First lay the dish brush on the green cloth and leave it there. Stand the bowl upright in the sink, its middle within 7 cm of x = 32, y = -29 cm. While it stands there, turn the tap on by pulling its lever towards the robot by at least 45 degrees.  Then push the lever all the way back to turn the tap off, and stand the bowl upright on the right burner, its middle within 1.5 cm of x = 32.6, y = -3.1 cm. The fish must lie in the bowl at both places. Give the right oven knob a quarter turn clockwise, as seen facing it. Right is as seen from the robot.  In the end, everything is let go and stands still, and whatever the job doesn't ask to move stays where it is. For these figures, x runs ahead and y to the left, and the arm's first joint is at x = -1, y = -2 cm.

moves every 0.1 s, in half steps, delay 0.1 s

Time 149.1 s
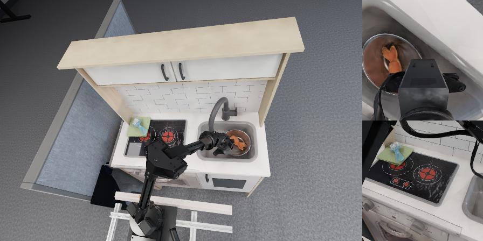C559 R510698320513599508586485549005

R500474500
R497442500
R495410503
R499394504504496495496
R502394501505494497496
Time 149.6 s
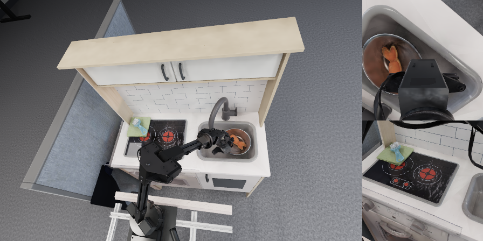C559 R509687318511599506586487549005

R502418497505494497496
R504440498505494497496
R505464504
R503480505
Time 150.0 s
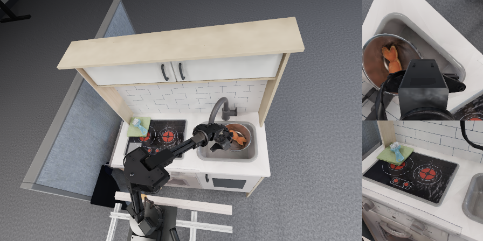C559 R507677317511599505583488554005

R505486507
R504486508
R504486508
R504484508
R502488507
